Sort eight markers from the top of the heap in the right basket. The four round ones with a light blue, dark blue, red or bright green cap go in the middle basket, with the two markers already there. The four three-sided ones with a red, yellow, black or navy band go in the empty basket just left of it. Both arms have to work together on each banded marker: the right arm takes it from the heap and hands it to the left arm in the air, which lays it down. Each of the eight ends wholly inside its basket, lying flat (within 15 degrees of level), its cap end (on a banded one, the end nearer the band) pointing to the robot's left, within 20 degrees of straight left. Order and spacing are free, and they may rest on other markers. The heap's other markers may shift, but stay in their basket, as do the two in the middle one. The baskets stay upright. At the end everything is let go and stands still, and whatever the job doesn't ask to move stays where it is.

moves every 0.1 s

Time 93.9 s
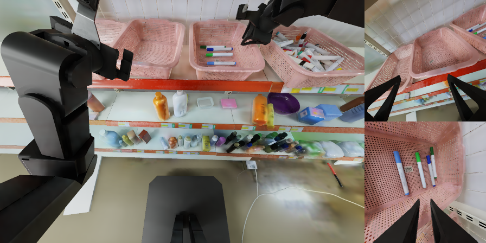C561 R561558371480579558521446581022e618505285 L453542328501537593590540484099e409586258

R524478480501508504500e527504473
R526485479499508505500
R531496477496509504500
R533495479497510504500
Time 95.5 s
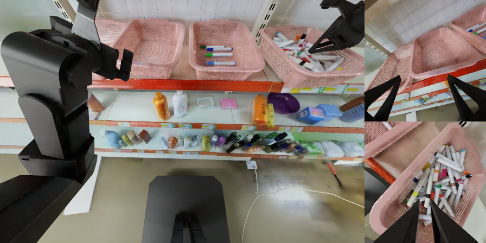C561 R608553345497590544569471566022e640507252 L452542328501537593590540484099e409586258

R525506488496508502500
R520507491497506502500
R517508491497505502500
R522509490496506502500
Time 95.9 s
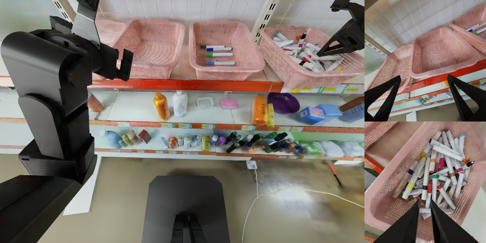C561 R615554343498591541574474562022e641507249 L452542328501537593590540484099e409586258

R520508490496506502500
R517508492497505501500
R513508492497504501500
R513508492497504501500
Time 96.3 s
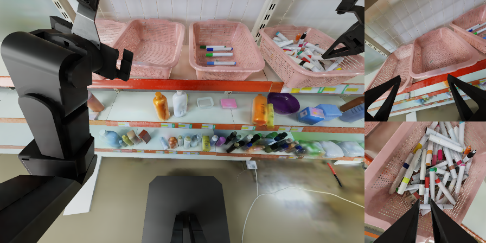C561 R619555341499592539577476559022e641507248 L452542328501537593590540484099e409586258

R513508492498504502500
R513508492498504502500
R512508491497504501500
R509506493498503501500
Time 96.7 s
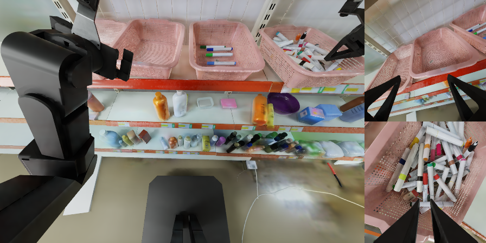C561 R621556340500593538578477558022e642507247 L452542328501537593590540484099e409586258

R506505494
R506505494
R506505494
R506505494
R506505494
R504503496
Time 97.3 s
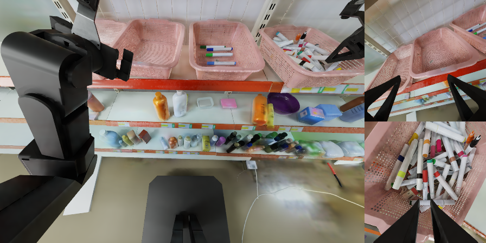C561 R623557339500593537579478557022e642508246 L452542328501537593590540484099e409586258

R501501498
hold
hold
R501509501498499501500
R502517503496499503500
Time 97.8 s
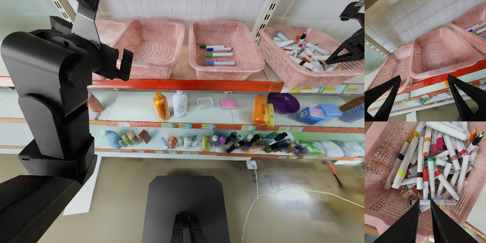C561 R623559338498594535580480557022e642508246 L452542328501537593590540484099e409586258

R504524506495500503500
R501525509495499502500
R495521510497498502500
R495518509
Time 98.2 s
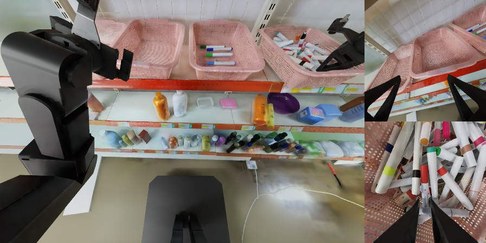C561 R625568340494595531580486558022e641510250 L452542328501537593590540484099e409586258

R497516507499499500500
R497515507
R496511505
R497507502
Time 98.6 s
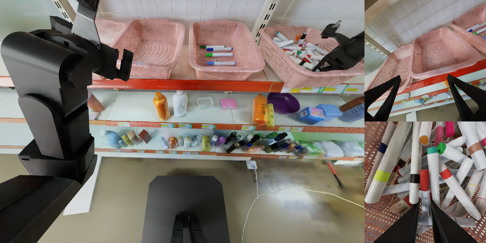C561 R625571342493595531580487558022e640511252 L452542328501537593590540484099e409586258

R498504501
R498504501
R498504501499499499478
R498504501499499499478
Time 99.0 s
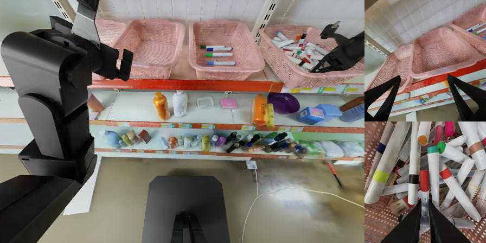C561 R625572342494595531580487558013e640511253 L452542328501537593590540484099e409586258

R497502501499499500488
R498502501499499500488
R498501501499500500488
R493496507503500501490
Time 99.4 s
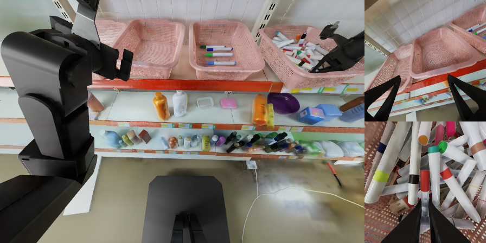C561 R625572342494595530580487558012e640511253 L452542328501537593590540484099e409586258

R488490513506500502490
R483478518509501501490
R479466521512502500490
R475451518512500494490
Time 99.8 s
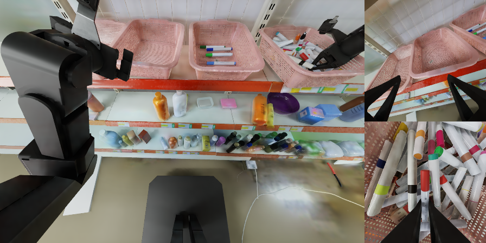C561 R622569346499593537583480552012e640511254 L452542328501537593590540484099e409586258

R475439514511499489490
R470446514511495492490
R469464512508492496490
R477480507504494497490
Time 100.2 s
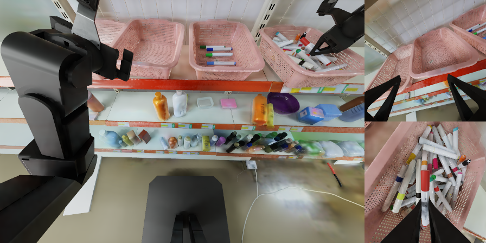C561 R615558350507590543579468553012e639508255 L452542328501537593590540484099e409586258

R484480507505495498490e499501503
R486480506505496498490e499500502
R486483505505497499490
R486490503503496499490
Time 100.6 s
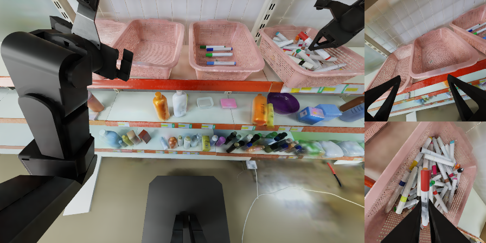C561 R611554351509588547575463555012e638508257 L452542328501537593590540484099e409586258

R487490503503496499490
R488489504503497498490
R489489503503497499490
R491489503503497500490
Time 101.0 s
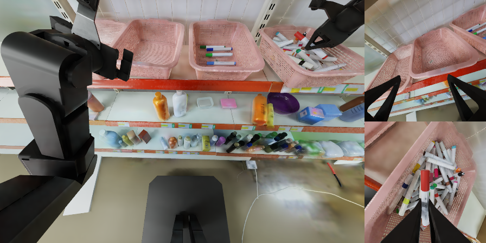C561 R608554352509587548573461557012e638508258 L452542328501537593590540484099e409586258

R495489502
R496489502
R496489502
R496489502
R497492502
R498492502
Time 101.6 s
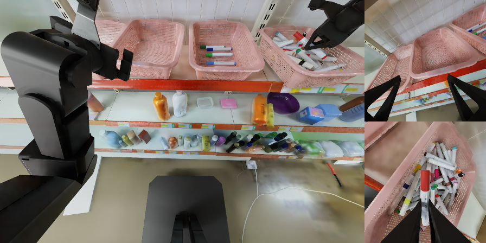C561 R608554352509587548572461557012e638508258 L452542328501537593590540484099e409586258

R499492502
R499492502
R499495501
R499498501
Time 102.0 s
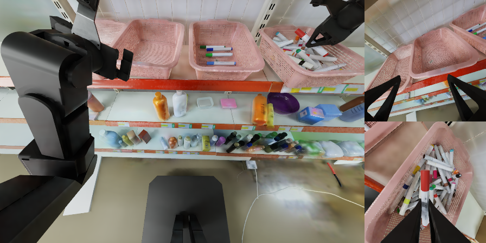C561 R607552352509587549572460557012e637508258 L452542328501537593590540484099e409586258

hold
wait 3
R486499503500496498490
R471499506501492496490
R470500506501492496490
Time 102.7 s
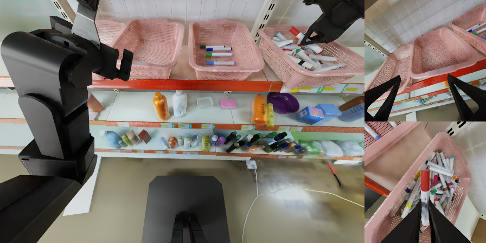C561 R601551354508586551567457561012e636508261 L452542328501537593590540484099e409586258

R468502504501491496490
R470503505501491495490
R465503505501490495490
R462504505500490494490
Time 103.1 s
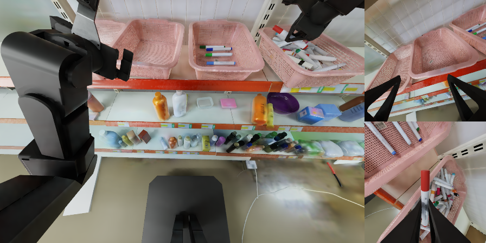C561 R590550357507584554558452566012e633508267 L452542328501537593590540484099e409586258

R463505504500490494490
R465505505501490494490
R465505505500490494490
R465506506499490494490
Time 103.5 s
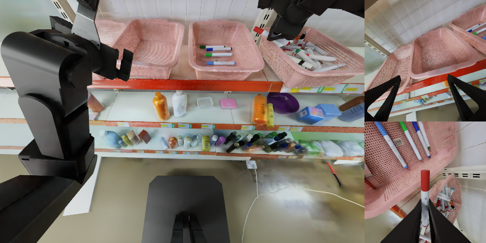C561 R576550360506582557544447572012e627507275 L452542328501537593590540484099e409586258

R466506507500490494490
R468509508499490494490
R471511509498491495490
R473511511499492495490
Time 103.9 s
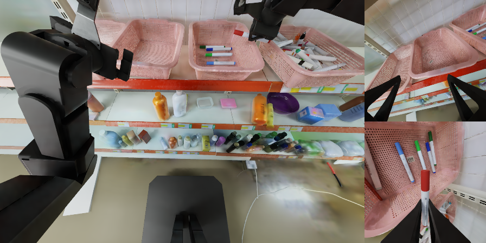C561 R561552363503582558528444578012e619507284 L452542328501537593590540484099e409586258

R473514512497492495490
R475518514495492495490
R477519515495493496490
R483523517493495496490
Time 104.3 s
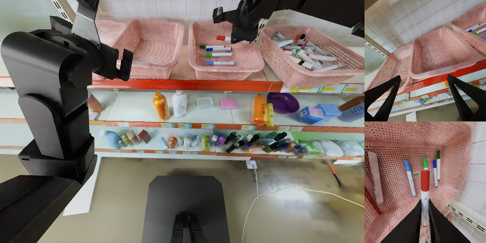C561 R548556367499584555513446583012e609506293 L453542328501537593590540484099e409586258

R488529519491495497490
R492531519491496498490
R500533516490499498490
R507533513490501498490
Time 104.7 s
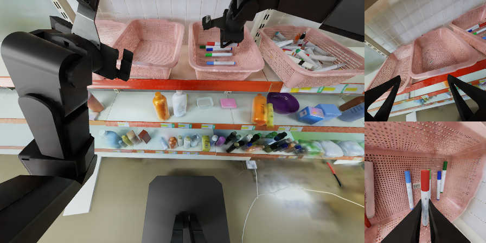C561 R541564374496589544502456590012e597506300 L453542328501537593590540484099e409586258

R509533511491502499490
R508532507492502499490
R507531504492502499490
R506528501494502499490
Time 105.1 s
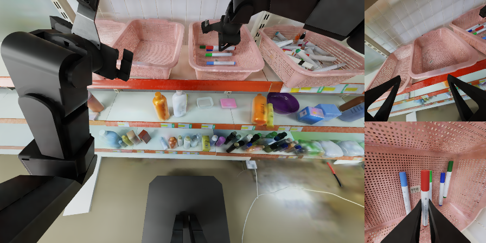C561 R541570378495592538502462593012e591508303 L453542328501537593590540484099e409586258

R507525500496502499490e497516503
R507526497496501499490e499516502
R503525497496501501490
R502521498497501500490
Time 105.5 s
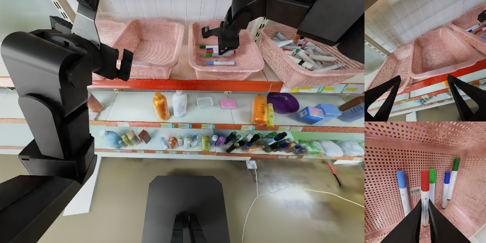C561 R542574378496593536502464593012e590510304 L453542328501537593590540484099e409586258

R502520498497501499490
R503520496497501499490
R504518496497501499514
R504516496497501499513
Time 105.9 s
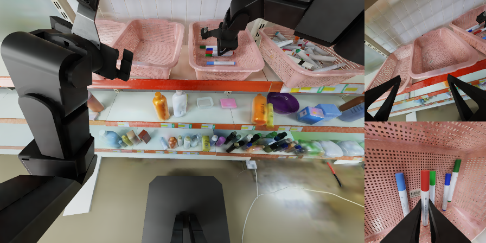C561 R542575379496593536502464593018e589511304 L453542328501537593590540484099e409586258

R504515496497501500511
R503515496
R504515496
R503512496
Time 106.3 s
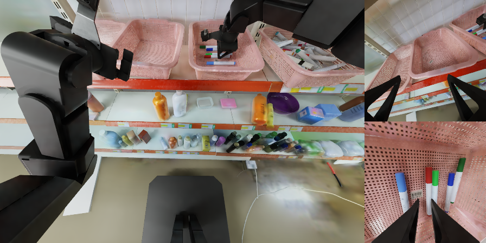C561 R542578378496594534502466594024e589512305 L453542328501537593590540484099e409586258

R502507498
R502503499
R502502499
R502502499
R502501500
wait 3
R503483493502502501500
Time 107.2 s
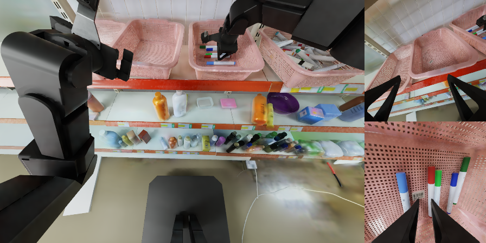C561 R543578378497594534503466594024e590512304 L452542328501537593590540484099e409586258

R504465487504504501500
R508451478508506505500
R511438477513510508500
R516445475511509508500
